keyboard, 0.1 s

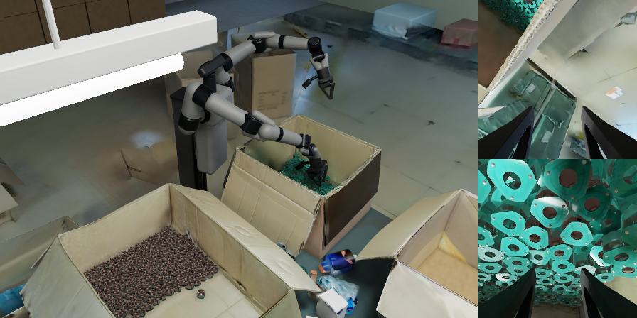R 389 1218 1584, 30 93 -20, 56 0 83, 40. L 427 871 1791, 31 88 -36, 10 35 93, 42. Base. Camera 2072, 0 56 83, 100 0 0

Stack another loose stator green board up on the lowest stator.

R> f2 x8
